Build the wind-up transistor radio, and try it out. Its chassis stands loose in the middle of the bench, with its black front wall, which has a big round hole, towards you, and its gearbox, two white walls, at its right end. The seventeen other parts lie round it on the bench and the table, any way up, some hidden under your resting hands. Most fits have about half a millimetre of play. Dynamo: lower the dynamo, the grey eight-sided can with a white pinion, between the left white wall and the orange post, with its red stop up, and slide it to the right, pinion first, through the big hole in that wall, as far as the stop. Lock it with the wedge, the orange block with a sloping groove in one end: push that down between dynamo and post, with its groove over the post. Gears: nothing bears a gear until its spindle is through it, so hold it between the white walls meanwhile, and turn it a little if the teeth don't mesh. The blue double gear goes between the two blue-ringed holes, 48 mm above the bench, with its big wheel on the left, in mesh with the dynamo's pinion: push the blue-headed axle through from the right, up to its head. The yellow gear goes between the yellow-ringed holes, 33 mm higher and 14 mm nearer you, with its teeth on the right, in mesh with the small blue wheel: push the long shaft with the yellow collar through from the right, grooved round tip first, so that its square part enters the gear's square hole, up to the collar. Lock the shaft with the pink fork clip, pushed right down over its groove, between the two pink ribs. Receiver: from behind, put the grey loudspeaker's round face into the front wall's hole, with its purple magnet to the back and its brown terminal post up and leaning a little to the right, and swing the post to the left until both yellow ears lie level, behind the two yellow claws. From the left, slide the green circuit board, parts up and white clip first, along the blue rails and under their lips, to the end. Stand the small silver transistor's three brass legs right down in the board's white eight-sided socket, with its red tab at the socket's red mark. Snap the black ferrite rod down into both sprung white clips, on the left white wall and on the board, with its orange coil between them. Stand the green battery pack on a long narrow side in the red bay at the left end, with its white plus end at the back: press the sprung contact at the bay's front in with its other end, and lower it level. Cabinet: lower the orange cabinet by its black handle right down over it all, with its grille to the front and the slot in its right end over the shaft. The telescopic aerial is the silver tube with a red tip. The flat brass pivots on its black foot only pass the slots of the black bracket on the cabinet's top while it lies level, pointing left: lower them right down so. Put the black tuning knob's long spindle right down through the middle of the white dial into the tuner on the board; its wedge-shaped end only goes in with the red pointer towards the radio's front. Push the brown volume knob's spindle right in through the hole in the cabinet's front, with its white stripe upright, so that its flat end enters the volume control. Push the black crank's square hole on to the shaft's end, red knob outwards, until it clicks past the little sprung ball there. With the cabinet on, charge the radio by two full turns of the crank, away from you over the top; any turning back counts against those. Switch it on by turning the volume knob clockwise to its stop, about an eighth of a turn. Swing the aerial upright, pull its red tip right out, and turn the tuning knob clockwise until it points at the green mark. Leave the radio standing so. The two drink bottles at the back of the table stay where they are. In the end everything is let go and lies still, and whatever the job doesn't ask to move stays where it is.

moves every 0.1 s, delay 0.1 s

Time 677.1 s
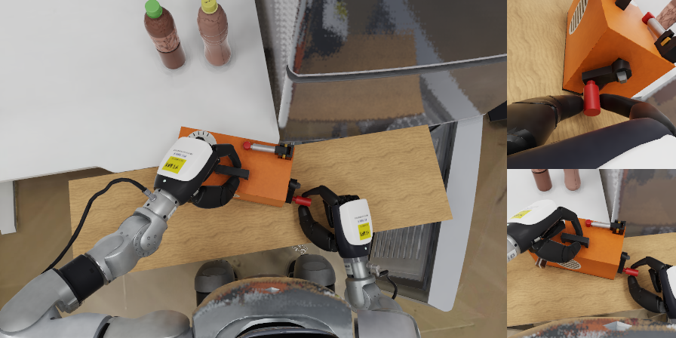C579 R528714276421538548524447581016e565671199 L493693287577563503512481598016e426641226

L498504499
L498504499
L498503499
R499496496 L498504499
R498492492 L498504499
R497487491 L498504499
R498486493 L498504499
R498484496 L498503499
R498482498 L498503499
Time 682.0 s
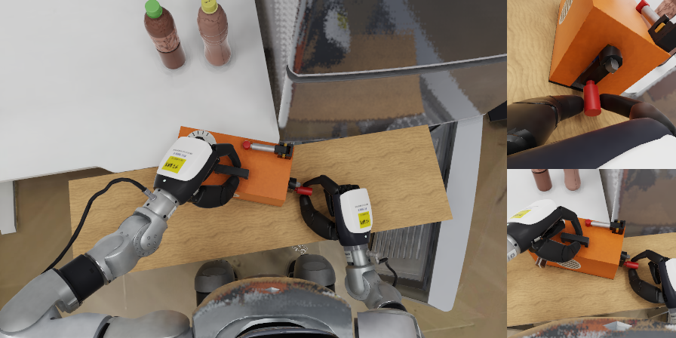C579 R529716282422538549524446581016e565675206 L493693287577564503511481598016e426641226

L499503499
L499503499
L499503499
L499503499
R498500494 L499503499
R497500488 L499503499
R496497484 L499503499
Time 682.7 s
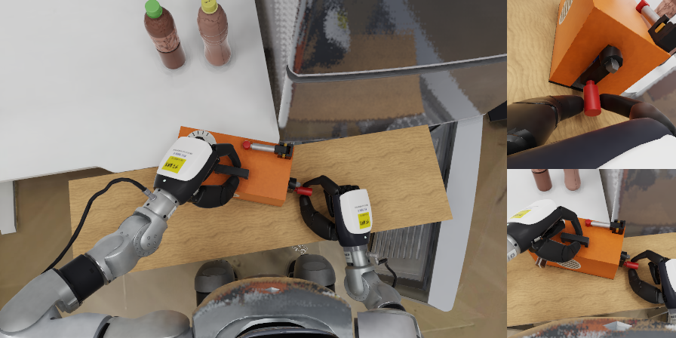C579 R529716280422538549524446580016e565674204 L493693287577564503511481598016e426641226

R496495483499500500490 L499503499
R496492485 L499503499
R496490486 L499503499
R497488489 L498503499
R497486490 L499503499
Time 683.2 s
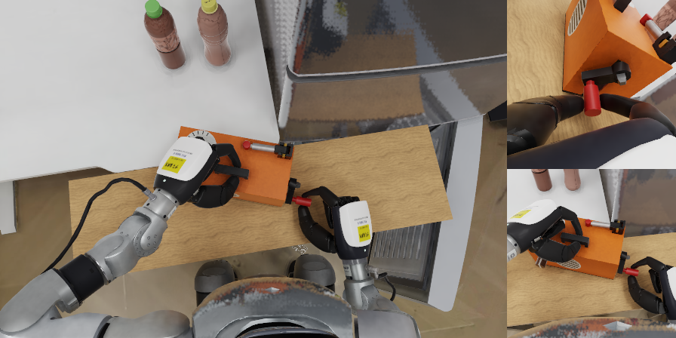C579 R528712274422538550526446580016e565671198 L493693287577564503511481598016e426641226

R497484493 L499503499
R497482495 L499503499
R498482498 L499503499
R498480500 L499503499
R499479503 L499503499
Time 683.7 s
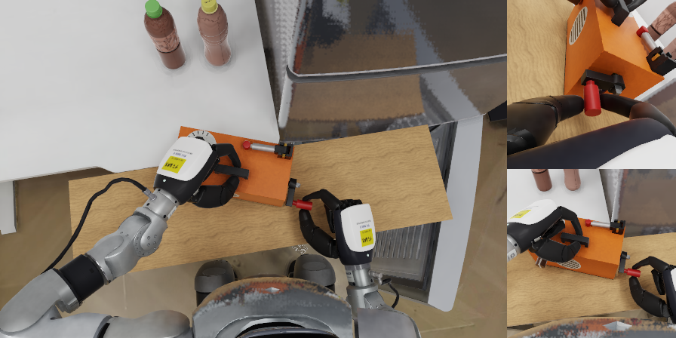C579 R528707273423541549524447581016e566667193 L493693287577564503511481598016e426641226

R499478506 L499503499
R500479510 L499503499
R501478514503499502490 L498503499
R502479516503500502490 L499503499
R505480519503501502490 L499503499
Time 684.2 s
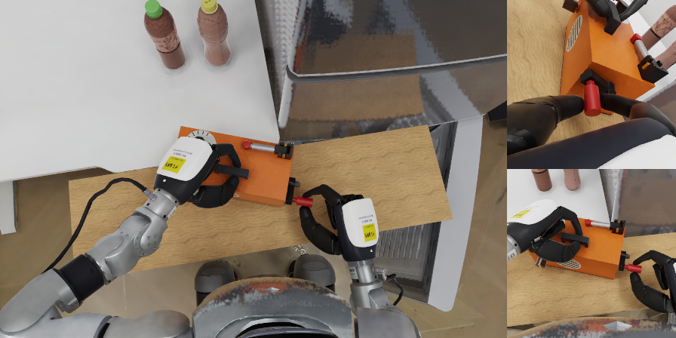C579 R527702274422542546521449583016e568665192 L493693287577564503511481598016e426641226

R506482523504502502490e507503511 L499503498
R507484525504502501490 L499503498
R508491525503502501490 L500503497
R507498521 L500503497
R506504519 L500503497
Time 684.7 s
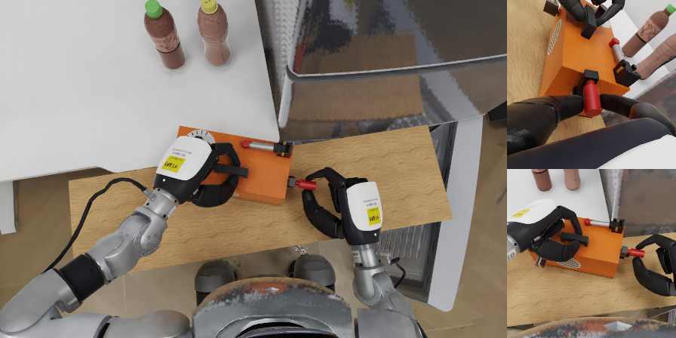C579 R529697283421538549524446581016e570667197 L493693288577564504511481598016e426641226

R506507517 L500503497
R505510515 L500503497
R505513513 L500503497
R504516510 L500503497
R504517508 L500503497
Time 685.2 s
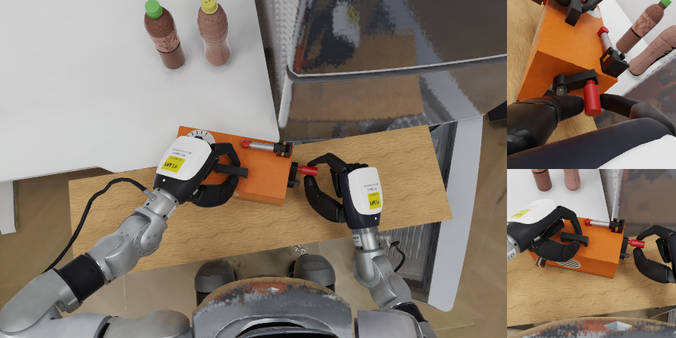C579 R530701290422538549524446580016e569670203 L493693288577564504511481598016e426641226

R503518504 L500503497
R503520502 L500503497
R502520499 L500503497
R500520497 L500503497
R499517494 L500503497
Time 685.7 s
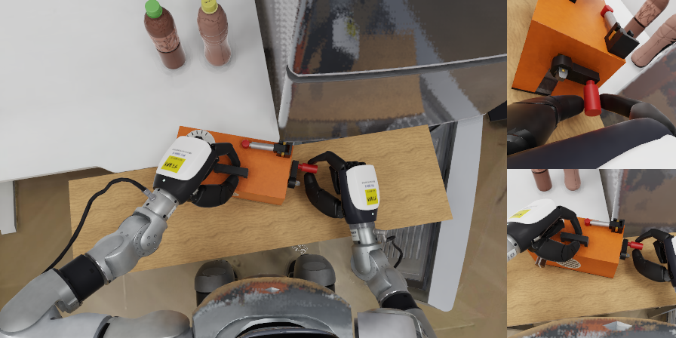C579 R531709292422540549524447581016e568673208 L493693288577564504511481598016e426641226

R498514493 L500503497
R498509493 L500503497
R497507492 L500503497
R497507490 L500503497
R497507488 L500503497
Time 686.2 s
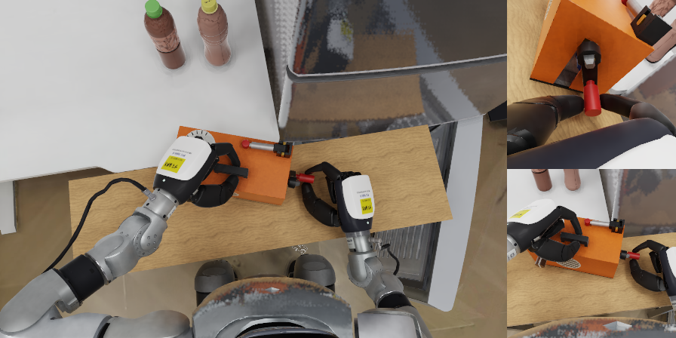C579 R530715287422539549524447581016e566675208 L493693288577564504511481598016e426641226

R497505486 L500503497
R496505484 L500503497
R496502483 L500503497
R496501483 L500503497
R496498483 L500503497
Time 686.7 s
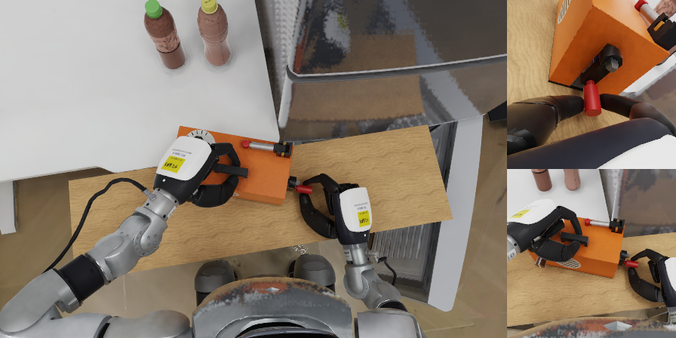C579 R529716281422538549525446580016e565674205 L493693288577564504511481598016e426641226

R496496483 L500503497
R496493483 L500503497
R496491484 L500503497
R496489487 L500503497
R496488488 L500503497
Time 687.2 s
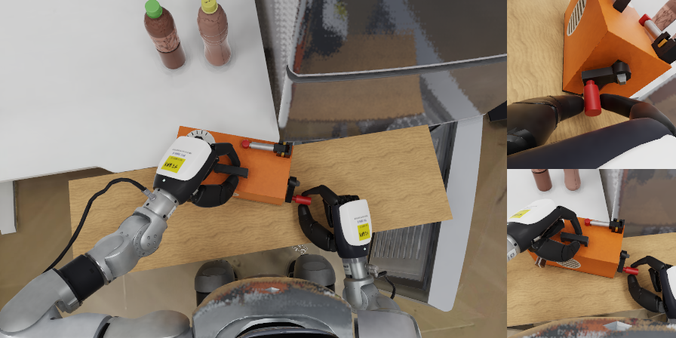C579 R528712275422537550526446580016e566671200 L493693288577564504511481598016e426641226

R497487491 L500503497
R497485492e509487490 L500503498
R497483495e509487492 L500503498
R497482497 L499503498
R497481501 L499503498
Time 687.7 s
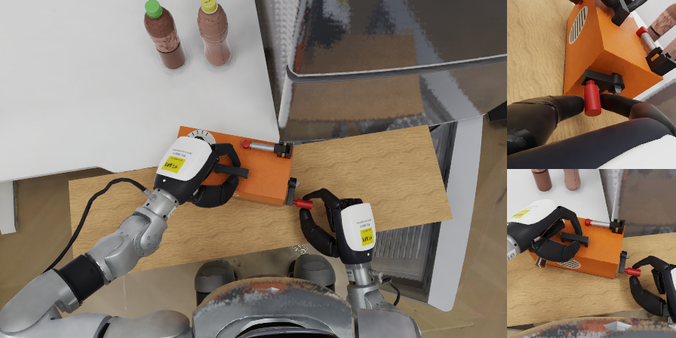C579 R528707273423540550524446581016e569666195 L493693288577564504511481598016e426641226

R498480504 L499503498
R499479508 L499503498
R500479512 L499503498
R501481514502500502490 L499503498
R502483514503500502490 L499503498
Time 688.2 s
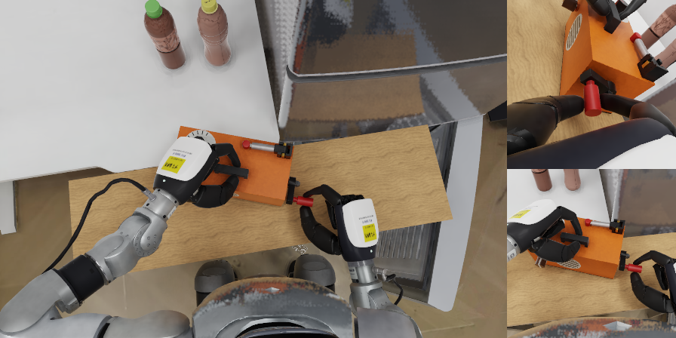C579 R527702274422542547522449583016e570664194 L493693288577564504511481598016e426641226

R504484515503501502490 L499503498
R504486513504501502490 L500503498
R505485515505502501490 L500503498
R505486516505502501490 L500503498
R505488517504502501490 L500503497
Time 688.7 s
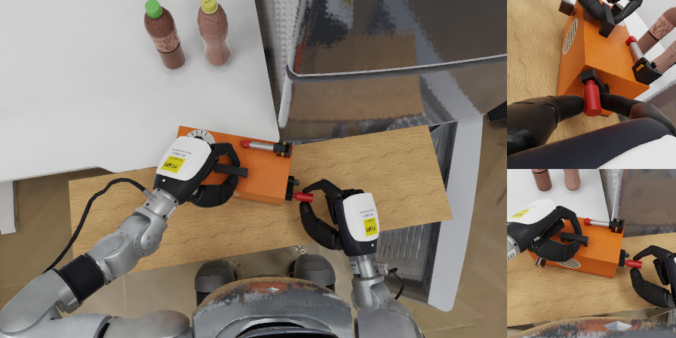C579 R527700277421541546522449583016e571664195 L493693288577564505510481598016e426641226

R506490517503502500490 L500503497
R505494513 L500503497
R504497508 L500503497
R503499505 L500503497
R503499504 L500503497
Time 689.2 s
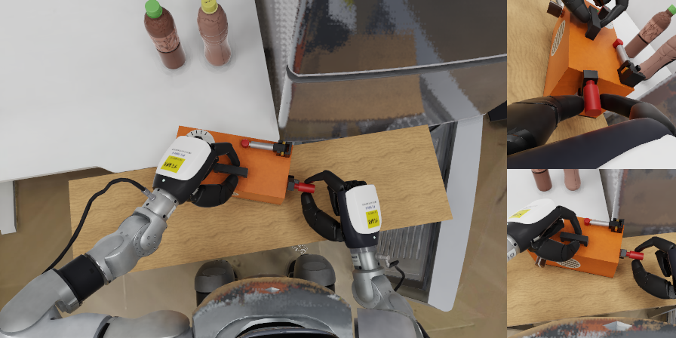C579 R528698280421539548523447581016e571665196 L492693288577564505510480598016e426641226

R503499504 L500503497
R503499503 L500503497
R503499503 L500503497
R503499503 L500503497
R501500501500500500533 L500503497
R500500499500500500533 L500503497
R500500499500500500521 L500503497
R499495501502500501507 L500503497
R499494502502500501505 L500503497
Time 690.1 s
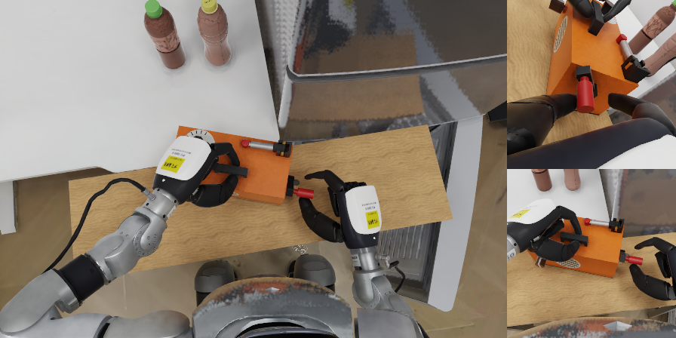C579 R528699280422541547523448582036e571665196 L492693288577564505510481598016e426641226

R499494502 L500503497
R499493502 L501503497
R499493502503500501500 L500503497
R499494502 L500503497
R500495501 L500503497
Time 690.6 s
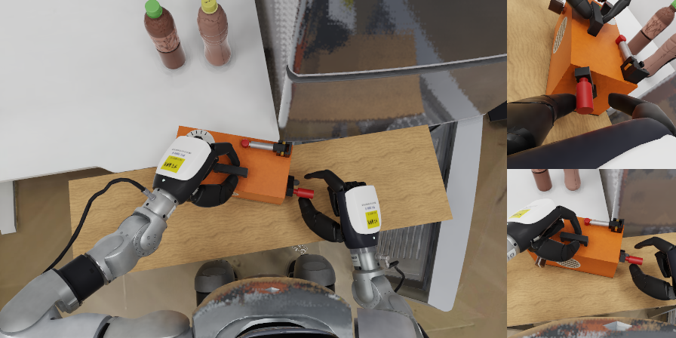C579 R528699280422540548523448582036e571665196 L492693288577564505510481598016e426641226

R500498501 L500503497
L501503497
L501503497
L500503497
L501501498
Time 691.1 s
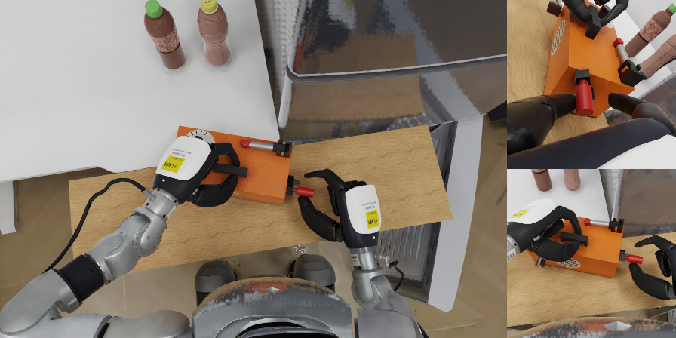C579 R528698280422539548523447581036e571665196 L492693288577564505510481598016e426641226

L501500500500500500490
hold
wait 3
L501500499499500500528
L501500500500500500528
L501500500500500500518
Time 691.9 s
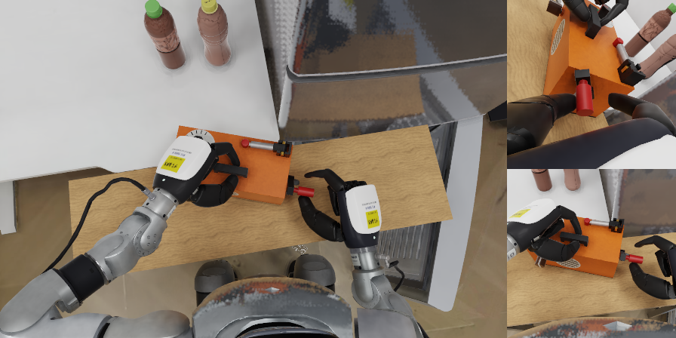C579 R528698280422539548523447581036e571665196 L492694288576565503511482598029e426641226

L502496501501500499506
L502497500
L502497500
L502497500
L502497500
L502497500
L501498500
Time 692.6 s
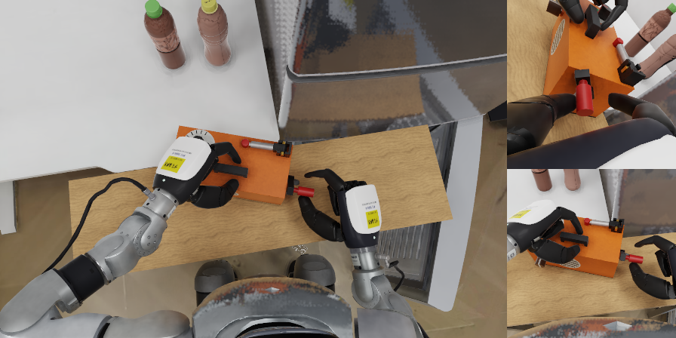C579 R528698280422539548523447581037e571665196 L492693288576565504511482598031e426641226

L501498501
L500498501
L500498501
L500498502
L500498502
L500498502
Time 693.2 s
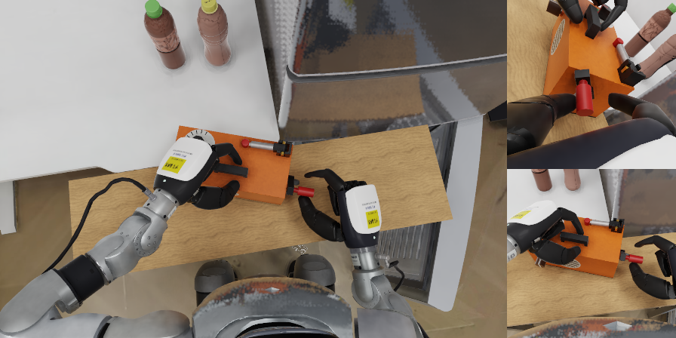C579 R528698280422539548523447581037e571665196 L493693287576565503511482598031e426641226

L500498502
L500499502
L500499502
L499499502
L499499502
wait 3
R503498497 L499496500
R506497494 L499492500
R509495492 L499486498
R509494492 L501483497
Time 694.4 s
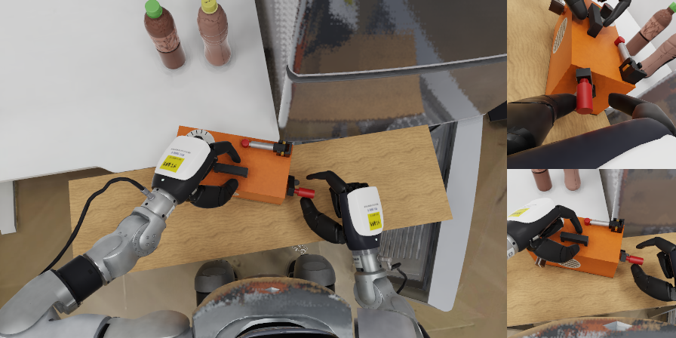C579 R530698278422540548522446581037e572663195 L492691288576565504510481598032e425638225

R513492490 L500473495
R517491487 L501465494
R519489485 L495466491497496494500
R520488485 L493472488495491488500
R525484497502503496500 L491485488494488485505
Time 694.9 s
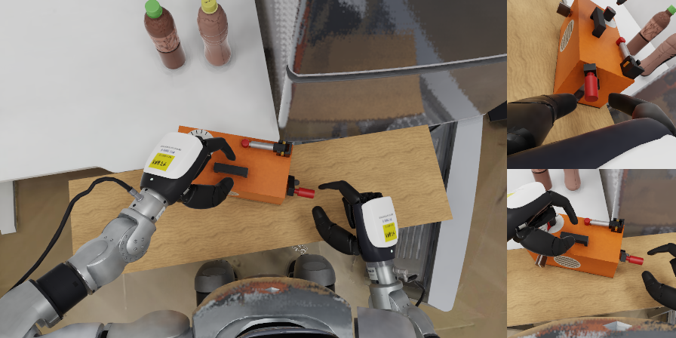C579 R536695273421540547522446581037e575656193 L489679285578562507505483598032e425628222

R531480509503506491500 L493493491495488486505
R534478516503508488500 L493501492495490487505
R535477518503509487500 L490507492494489489507
R536478518503509486500 L488510492494489489507
R536478518503509486500 L487512493494488490505
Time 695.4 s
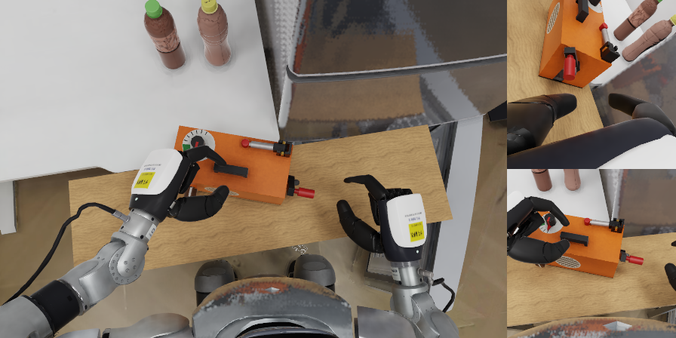C579 R548686277433549556520439577037e578648191 L486678282586547517486490598036e426624219

R536478519503509485500 L487512493494489489506
R537477519503509485500 L488512492494489489506
R537478518503509485500e507485504 L488512492494489489505
R537477518504509485500e507486505 L488513491494489490506
R538476518504510485500 L488513490494489489506
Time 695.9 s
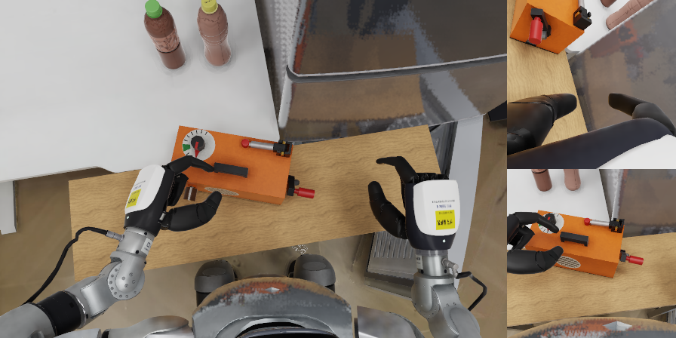C579 R561678284451559564515433573037e580642191 L481682280589534530468499595038e425627218

R538475518505510486500 L488513490494489490505
R538476517504509485500 L489513489494489490506
R539477517503509485500 L489513488494490490505
R539476517503509485500 L490513488494490489505
R539475517503510484500 L490513488494490489500
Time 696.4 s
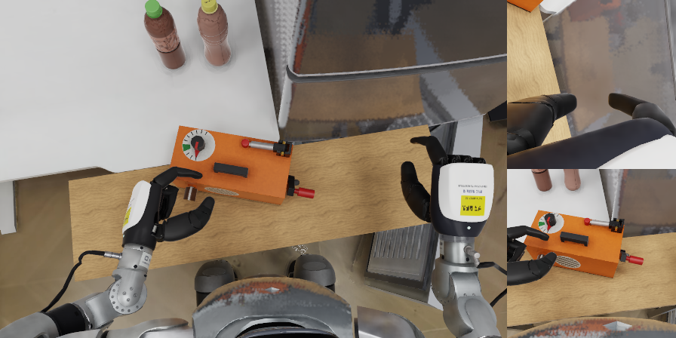C579 R574669291470562572509426567037e582639194 L476685278587522544453510588041e425633216

R541474517504510484500 L490514488493490489500
R541474517504510484500 L490514488493490490500
R541473517504510484500 L489515488493490490500
R542473517504510483500 L489515487492489489500
R542472516505510483500 L490515486492490489500
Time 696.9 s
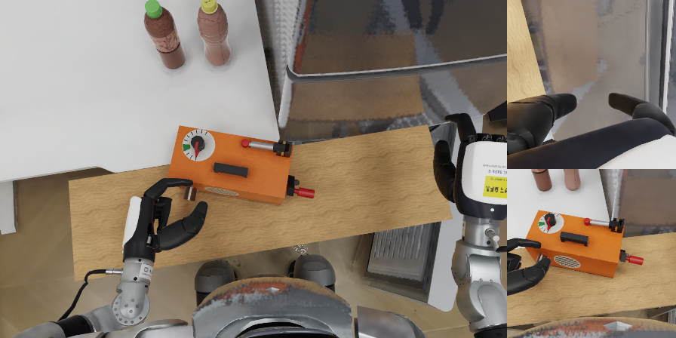C579 R587661299490563577501422563037e585638198 L472689275582511556443523579041e425638213

R531479510504508488500 L488516485492488487500
R520485505502505493500 L487518484491486486500
R512489502502503496500 L486519483490485484500
R510489502502502496500 L486519483490485484500
R509491502502502497500 L487520484491485483500
